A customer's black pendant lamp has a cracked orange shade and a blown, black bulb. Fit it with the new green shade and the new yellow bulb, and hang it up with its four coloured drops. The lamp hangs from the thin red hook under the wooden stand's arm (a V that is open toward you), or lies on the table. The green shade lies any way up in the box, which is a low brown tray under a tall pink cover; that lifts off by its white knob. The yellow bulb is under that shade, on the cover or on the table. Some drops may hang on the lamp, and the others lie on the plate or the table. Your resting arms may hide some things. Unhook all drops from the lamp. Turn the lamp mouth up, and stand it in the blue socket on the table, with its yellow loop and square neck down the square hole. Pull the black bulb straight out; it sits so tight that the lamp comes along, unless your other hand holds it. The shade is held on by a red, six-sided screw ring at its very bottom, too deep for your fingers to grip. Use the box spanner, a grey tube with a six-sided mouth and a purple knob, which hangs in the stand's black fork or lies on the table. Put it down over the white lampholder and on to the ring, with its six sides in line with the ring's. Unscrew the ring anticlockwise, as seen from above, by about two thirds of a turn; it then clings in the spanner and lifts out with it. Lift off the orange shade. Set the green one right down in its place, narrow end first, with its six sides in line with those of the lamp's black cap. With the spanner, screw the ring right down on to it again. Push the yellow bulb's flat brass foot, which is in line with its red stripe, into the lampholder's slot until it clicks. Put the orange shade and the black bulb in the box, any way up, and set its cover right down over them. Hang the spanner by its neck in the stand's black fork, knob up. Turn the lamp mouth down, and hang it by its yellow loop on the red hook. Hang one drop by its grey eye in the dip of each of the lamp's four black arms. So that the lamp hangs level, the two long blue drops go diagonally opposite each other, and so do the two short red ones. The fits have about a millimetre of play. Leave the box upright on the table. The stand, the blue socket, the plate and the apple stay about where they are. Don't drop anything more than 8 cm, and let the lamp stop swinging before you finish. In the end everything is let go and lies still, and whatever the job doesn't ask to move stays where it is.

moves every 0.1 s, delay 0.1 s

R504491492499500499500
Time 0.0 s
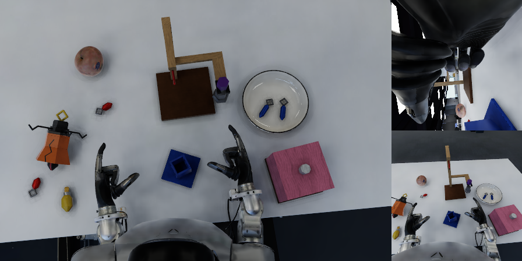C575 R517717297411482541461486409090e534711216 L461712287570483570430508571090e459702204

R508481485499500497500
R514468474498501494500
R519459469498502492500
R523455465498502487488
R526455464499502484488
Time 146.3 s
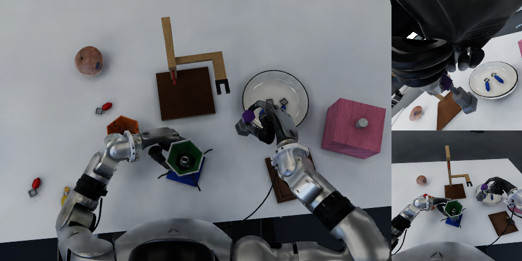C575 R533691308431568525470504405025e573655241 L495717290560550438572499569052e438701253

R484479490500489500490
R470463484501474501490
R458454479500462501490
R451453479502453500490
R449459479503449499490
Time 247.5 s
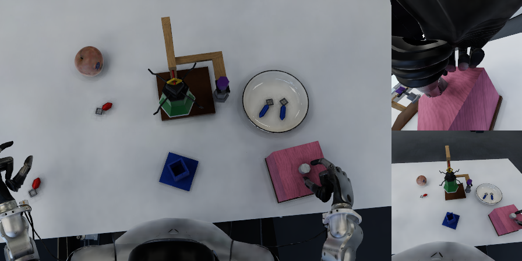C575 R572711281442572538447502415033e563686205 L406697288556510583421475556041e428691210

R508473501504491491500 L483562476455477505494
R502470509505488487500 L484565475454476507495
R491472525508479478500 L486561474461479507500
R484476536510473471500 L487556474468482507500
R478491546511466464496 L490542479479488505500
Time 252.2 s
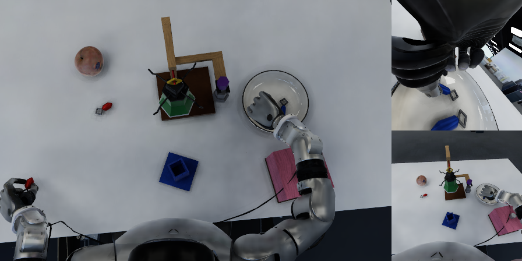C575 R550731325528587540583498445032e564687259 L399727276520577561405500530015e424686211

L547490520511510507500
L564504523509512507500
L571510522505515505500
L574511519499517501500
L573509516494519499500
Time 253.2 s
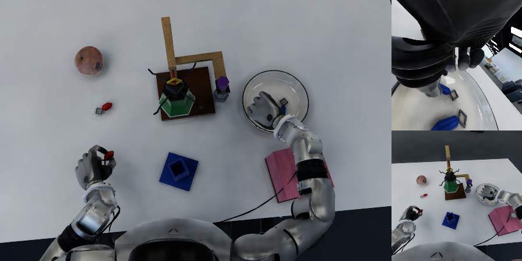C575 R550731325528587540583498445032e564687259 L450727294543576549427498568015e430700229

L520515501499506499500
L508512500500503500500
L506504502
L505499502
L505497502
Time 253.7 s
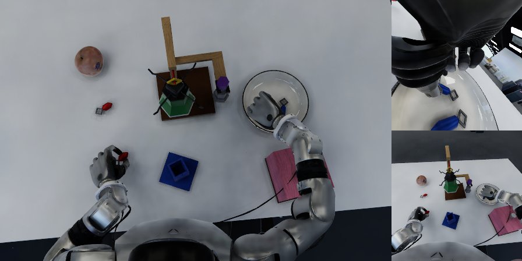C575 R550731325528587540583498445032e564687259 L456732294546578543431501572015e432703233

L505497502
L505497502
L504497502
L502498502
L501499501
hold
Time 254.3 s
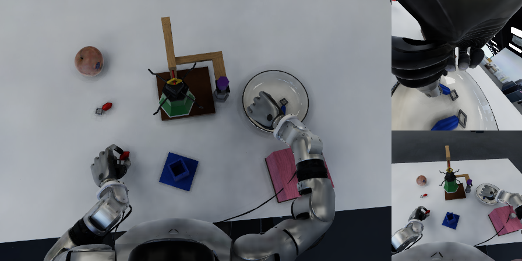C575 R550731325528587540583498445032e564687259 L457732295547577544431500573015e433703233

hold
hold
L500507500
L500513501501500499500
L499518500
L500518500501500499500
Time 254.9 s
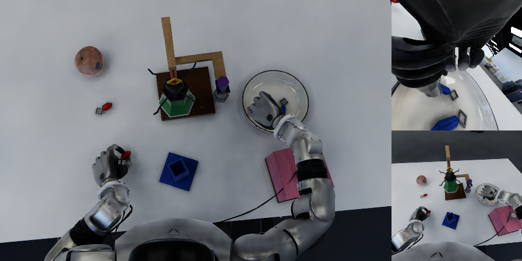C575 R550731325528587540583498445032e564687259 L458734295548576545432500573015e433703233

L500511500
L500506500
L499502500500500500519
L499502499499499500519
L499502499499499500510
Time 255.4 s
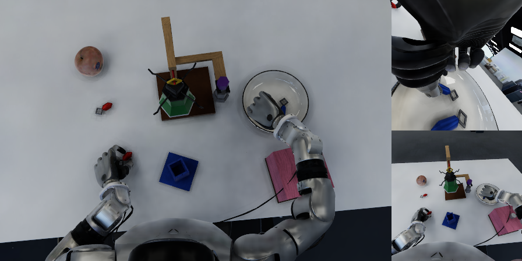C575 R550731325528587540583498445032e564687259 L458737295549575546432500573022e433703232

L499502499
L498502499
L498501500
hold
hold
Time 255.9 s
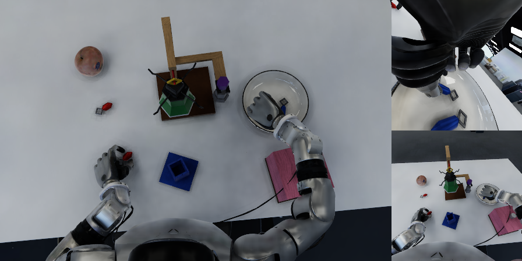C575 R550731325528587540583498445032e564687259 L457737295548575545431500573026e433703231

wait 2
R502506504501501500500 L496493495
R505511508503502500500 L491485490
R507514508 L489477488
R508514506 L490474489
R506509503 L478474491
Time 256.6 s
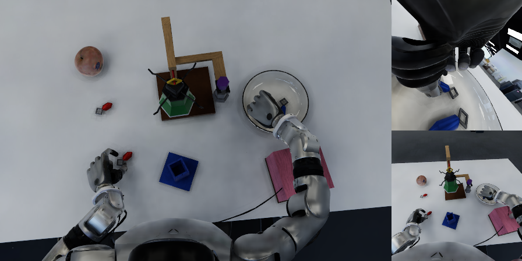C575 R550735328528587542583501444032e562688261 L453733292547576545431500572026e430699228

R504505500 L467474493
R503502499499500499475 L454475497503500498500
R502502499499500499475 L449476500504500497500
R501493499499500500495 L458477503504501498500
R500483499 L469478504504501499500
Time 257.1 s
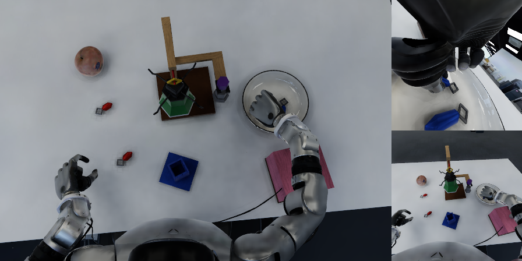C575 R552736328529586542582500443012e561688262 L435725287548576544430502572026e421687218

R500475500 L484484504504501499500
R501470502 L492491503
R496472498 L497496502
R492475493 L497498501
R478475481499499501491 L497499500
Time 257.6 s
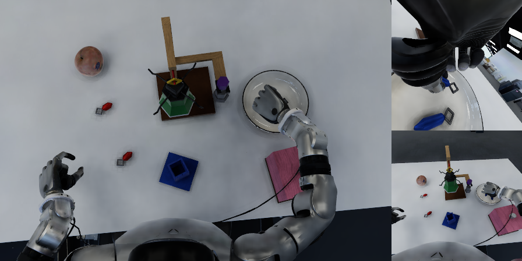C575 R552726328530586541582498443012e565685260 L430721287549574546431501572026e420681216

R469474471 L497499500
R457472461497497501491
R450469457496496501491
R447471453493494499491
R446475451490493498490
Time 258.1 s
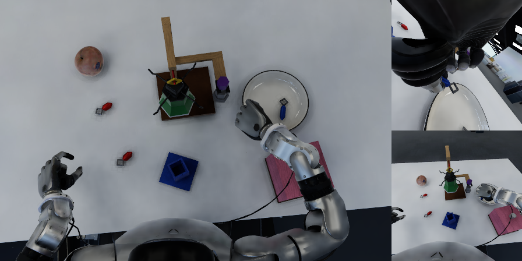C575 R537716313530588537584494446012e569684252 L429721287549574546431500572026e419681215

R448482453487492497490
R450488456485491496490
R449495458481490495490
R449499459478489493490
R443508470480491493490
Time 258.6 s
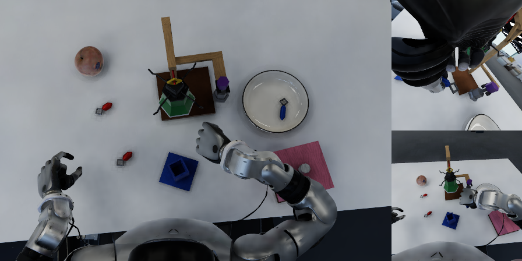C575 R513708295531592525590481461012e563686260 L429721287549574546431500572026e419681215

R439516480482493492490
R443523501493501495490 Le497496503
R451527519503509497490e455506517 Le497496503
R459528532513515501490e464509506
R461527538519517504490
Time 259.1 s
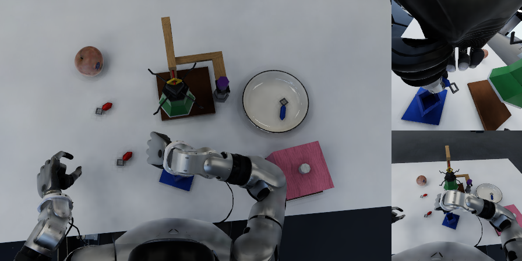C575 R487714292534593515591472468012e540691274 L429720288549574546431500572026e419680216

R465527542522518506490
R468527545524519505490
R474527542521516504490
R479526538517513503490
R489525526511508501490
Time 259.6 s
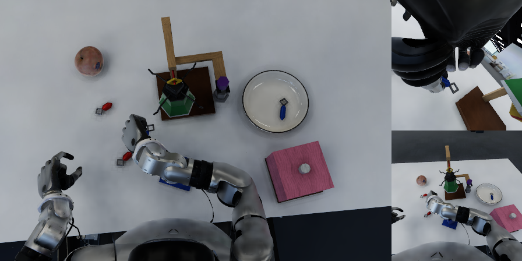C575 R471724307531589532582492443012e525696272 L429721287549574546431500572026e419680216

R494523515507505500490
R499514506503502500490
R497505500
R497500498
R497500498
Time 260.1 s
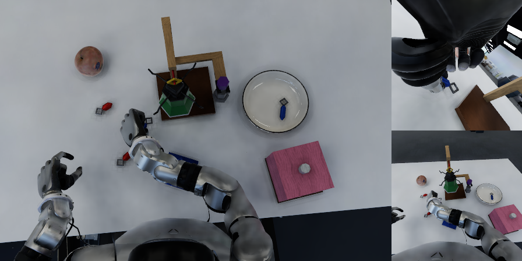C575 R468732314533587537576499436012e518698269 L429721287549574546431500572026e419680216

R497500498
R498500498
R498500498
R498500498
R498500499
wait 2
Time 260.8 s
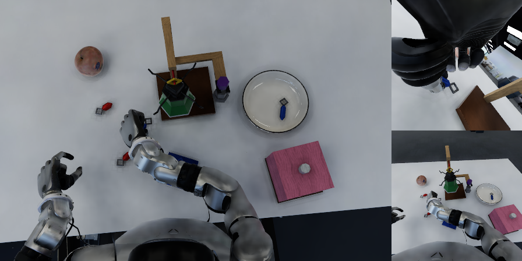C575 R468732314532587538577499436012e518698269 L429721287549574546431500572026e419680216

hold
hold
R500507499502501501490
R500513499503501502490
R500516500503502502490
R500515501503501502490
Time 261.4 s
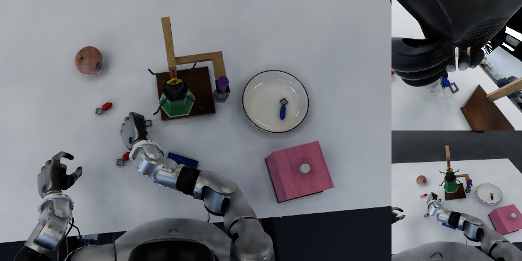C575 R468735313531587539577502436012e518699267 L429721287549574546431500572027e419680216

R501509501
R502504501
R501502500501500500518
R501502500500501500518
R501502500500501499512
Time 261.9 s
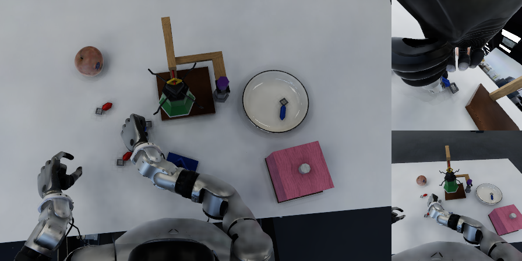C575 R467738313529586542576505435017e517700266 L429721287549574546431500572027e419680216

hold
hold
hold
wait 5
R498494497
R496487494
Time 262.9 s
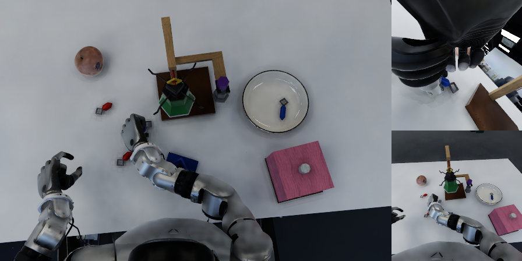C575 R468738313530586541576505435023e517700266 L429721287549574546431500572027e419680216

R493481492498499504500
R492476494498498508500
R491478490496492517500
R489481485494486526500
R490484480482492529500
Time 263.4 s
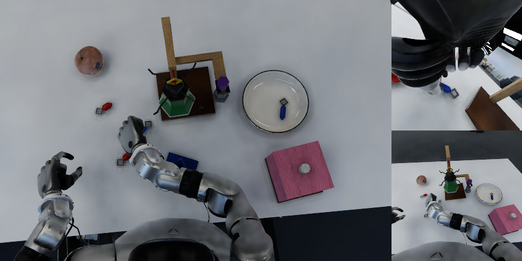C575 R466733309521590538579508439023e520701267 L429721287549574546431500572027e419680216

R489484477471499527500
R489488481468508520505
R491496485470513513505
R488501488477511510500
R488505490483509508500
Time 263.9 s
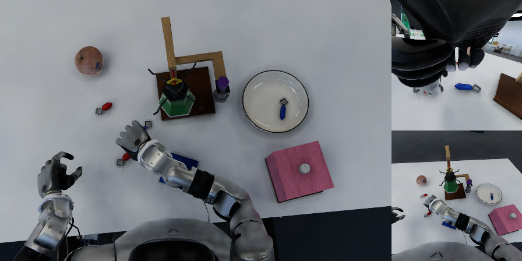C575 R462731299494600499573504432026e524703265 L429721287549574546431500572027e419680216

R493503494491505506500
R497499499497503504500
R499497502
R499496502
R499496502
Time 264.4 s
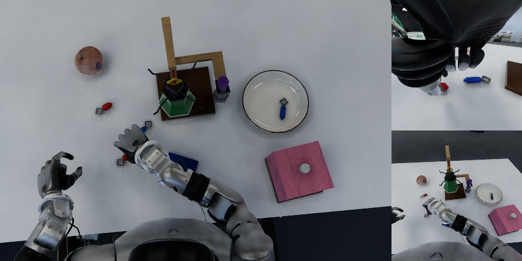C575 R460733297489599488570499428026e521704263 L429721287549574546431500572027e419680216

R499496502
R499497502
R499498501
hold
hold
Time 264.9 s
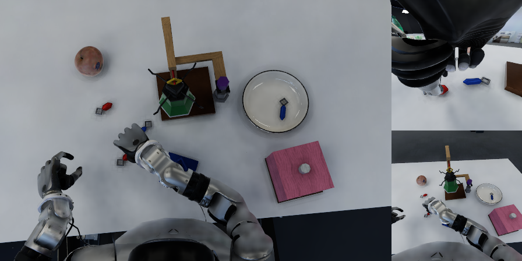C575 R460732297487599489569501428026e521704263 L429721287549574546431500572027e419680216

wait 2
R498508499
R496516498501499500500
R497520497
R497518496
R497511497
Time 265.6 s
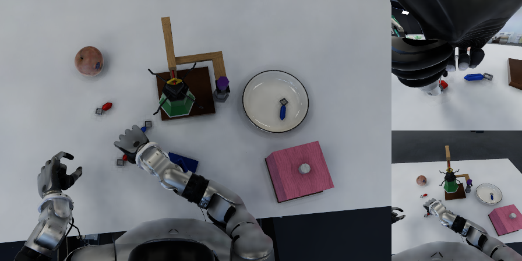C575 R459736297486599490569502427026e521705262 L429721287549574546431500572027e419680216

R498506498
R498502498500499500479
R498501498500499500479
R499501498500499499494
R499501498
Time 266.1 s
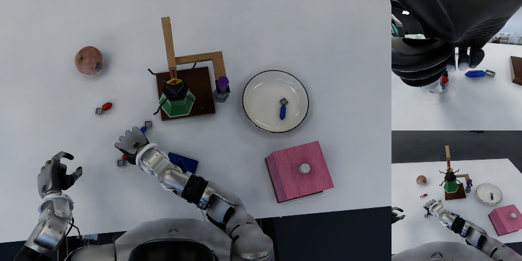C575 R459738297487599490569502427015e520705261 L429721287549574546431500572027e419680216

R499501498
hold
R500501499500500500504
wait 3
R500491499
R501482499
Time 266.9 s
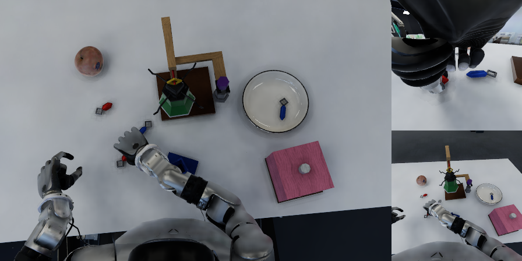C575 R458738297487599490569502428015e520705261 L429721287549574546431500572027e419680216

R500474501
R500470504
R502469504501500501500
R505469502501500503500
R517471498500498505500
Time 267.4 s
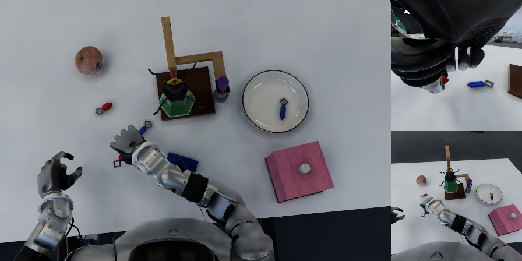C575 R458728295487598488571500429015e522704263 L429721287549574546431500572027e419680216

R528472495499497508500
R539474491498495511500
R544474488498494513500
R547476491499497515500
R546477494499499516500
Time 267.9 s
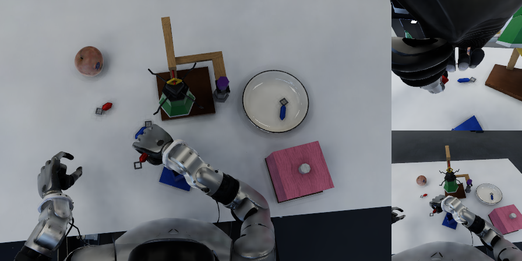C575 R475720292478596483573505432015e537706260 L429721287549574546431500572027e419680216

R548480503500506518500
R552481508500511520500
R554481518500516522500 L510503506500499500500
R555480527500519522500 L520507511500497500500
R552480535498520520500 L538515520499494499500
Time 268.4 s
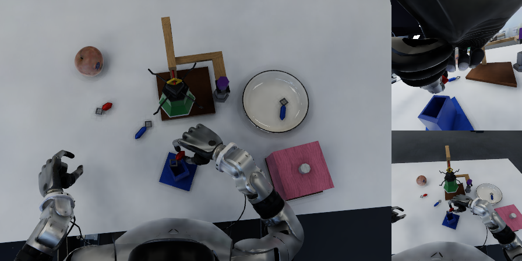C575 R498715294452586483560518422015e554705248 L431721289548574548430499571027e420683219

R551481539495519518500 L549522524498492499500
R545479543493516515500 L554527526495493501500
R541477545492515513500 L551530523492495503500
R532475546491513511500 L541526519492497505500
R526475547489511510500 L535521514494499506500
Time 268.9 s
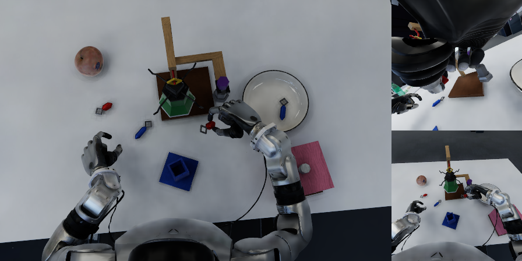C575 R515708312431571489535520409015e557700251 L453728303546572552423502564027e433702238

R516474547489510509500 L527514510497500505500
R509475545490509508500 L523510509499501503500
R501476543490508507500 L513504505
R497475543490508507500 L508500503
R493479539491507507500 L505498502
